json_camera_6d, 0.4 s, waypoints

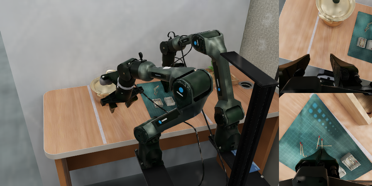R 133 -17 1351, 0 84 54, 85 28 -44, 1. L -76 52 1068, -20 59 78, 85 -28 44, 60. Camera 734, 0 -84 -54
{"right": {"position": [0.133, -0.017, 1.351], "rotation": [0.525, -0.457, 0.718, 0.851, 0.283, -0.442], "gripper": 0.001}, "left": {"position": [-0.076, 0.052, 1.068], "rotation": [-0.478, -0.755, 0.450, 0.855, -0.281, 0.437], "gripper": 0.060}}

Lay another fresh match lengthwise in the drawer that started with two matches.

{"right": {"position": [0.137, -0.037, 1.335], "rotation": [0.492, -0.495, 0.716, 0.870, 0.311, -0.382], "gripper": 0.000}, "left": {"position": [-0.076, 0.052, 1.067], "rotation": [-0.477, -0.754, 0.451, 0.855, -0.280, 0.436], "gripper": 0.060}}
